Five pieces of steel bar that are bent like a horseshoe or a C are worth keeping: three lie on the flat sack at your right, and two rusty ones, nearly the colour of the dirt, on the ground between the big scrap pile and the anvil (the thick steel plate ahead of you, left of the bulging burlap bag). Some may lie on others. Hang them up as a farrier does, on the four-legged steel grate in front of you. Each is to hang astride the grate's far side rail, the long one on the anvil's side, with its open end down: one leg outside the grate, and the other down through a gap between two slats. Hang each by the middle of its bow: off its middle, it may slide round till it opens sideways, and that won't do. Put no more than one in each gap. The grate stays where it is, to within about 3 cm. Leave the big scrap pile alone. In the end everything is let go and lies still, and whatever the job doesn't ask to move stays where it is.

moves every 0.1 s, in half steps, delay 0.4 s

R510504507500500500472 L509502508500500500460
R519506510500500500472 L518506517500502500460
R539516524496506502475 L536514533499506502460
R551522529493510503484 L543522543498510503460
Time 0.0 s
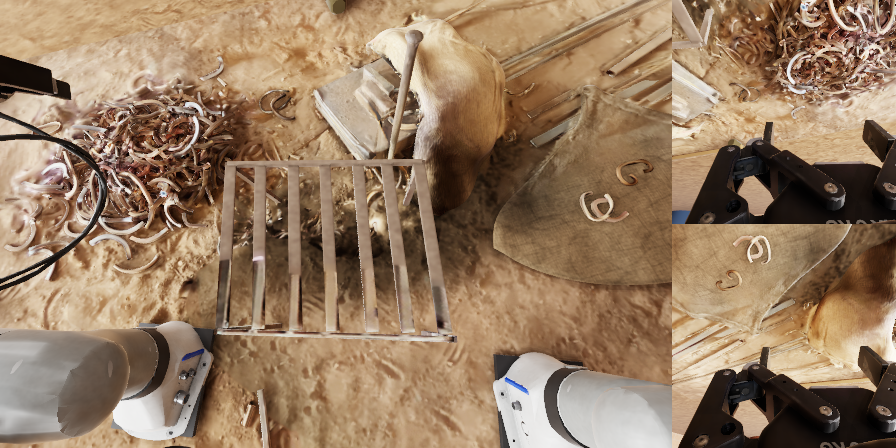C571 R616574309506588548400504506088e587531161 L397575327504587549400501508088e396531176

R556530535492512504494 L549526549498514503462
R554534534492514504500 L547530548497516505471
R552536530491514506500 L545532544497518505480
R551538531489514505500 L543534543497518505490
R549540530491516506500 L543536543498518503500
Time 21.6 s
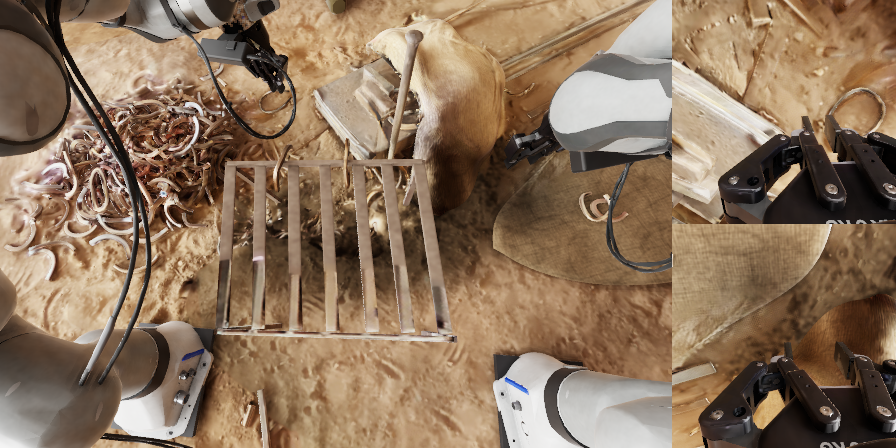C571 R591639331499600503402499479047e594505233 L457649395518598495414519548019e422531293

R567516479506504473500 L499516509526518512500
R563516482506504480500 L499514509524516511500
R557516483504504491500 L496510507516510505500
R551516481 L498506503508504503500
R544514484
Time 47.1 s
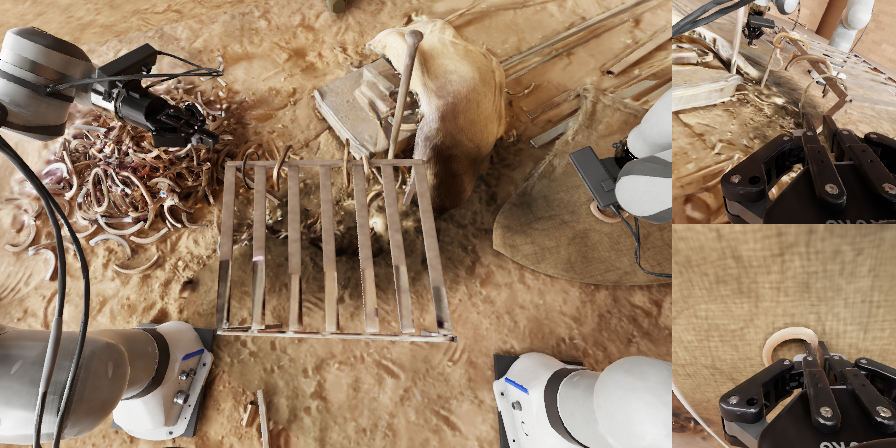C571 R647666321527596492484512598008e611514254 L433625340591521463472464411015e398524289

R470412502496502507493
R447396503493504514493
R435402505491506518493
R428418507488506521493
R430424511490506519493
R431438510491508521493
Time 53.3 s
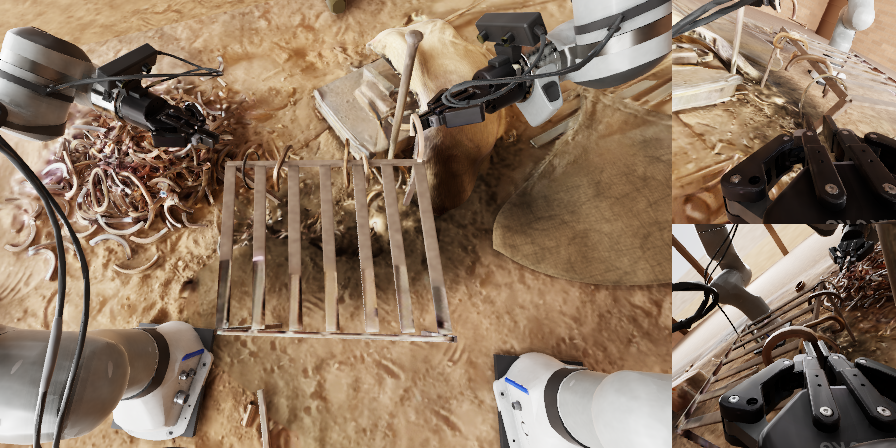C571 R526607332409520464481559579008e602518266 L433625340591521463472464411015e398524289

R502536497
R501532496
R501528496
R502520497
R502516497
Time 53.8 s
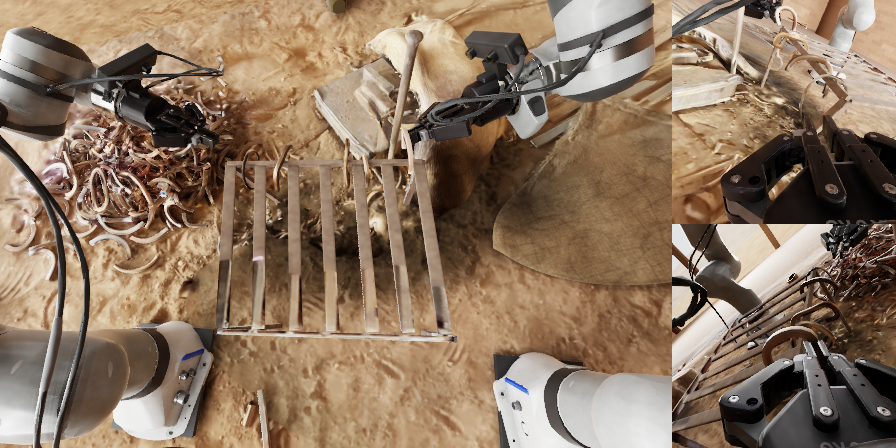C571 R525615330409522465484560579008e601519267 L433625340591521463472464411015e398524289

R502514497
R501518496
R501518496
R502518497
R501512498
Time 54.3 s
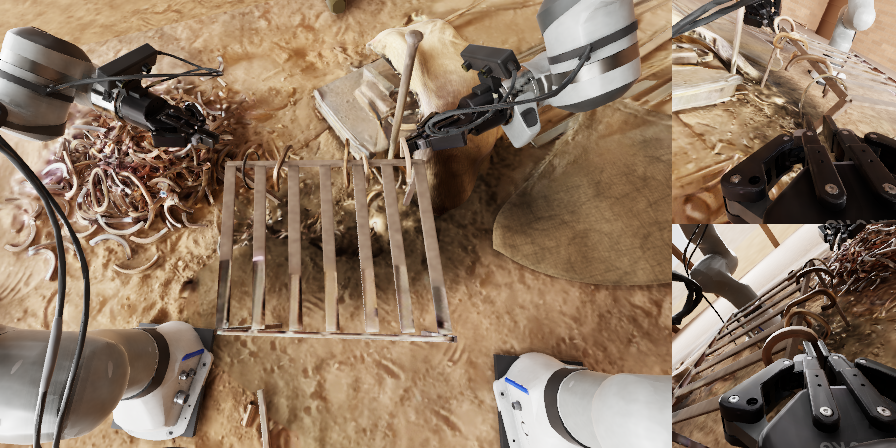C571 R525619329409522465484560579008e601520269 L433625340591521463472464411015e398524289

R501508498
R501506498
R500506500
R500504500
hold
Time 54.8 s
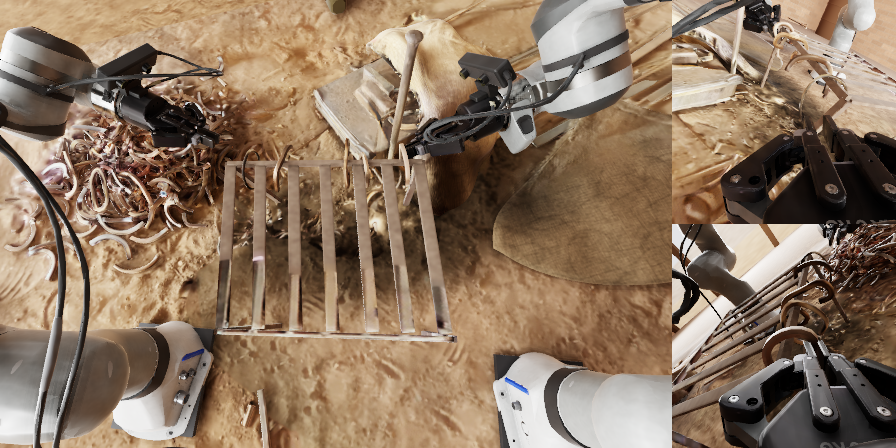C571 R525622329409522465484560579008e601521270 L433625340591521463472464411015e398524289

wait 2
R503502499500500500514
R503502499500500500511
R504500501500500500510
R506498502
R519492508
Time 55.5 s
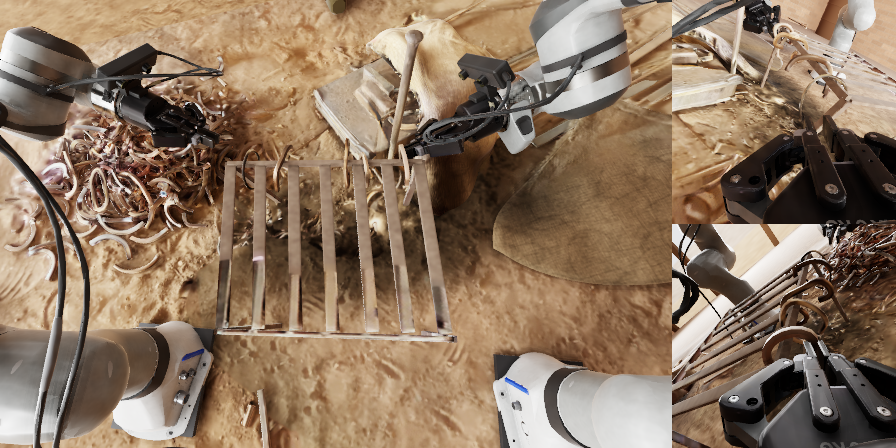C571 R525623329409523465484560579008e601522270 L433625340591521463472464411015e398524289

R533486512
R548466518
R554448519
R547454516
R536472512
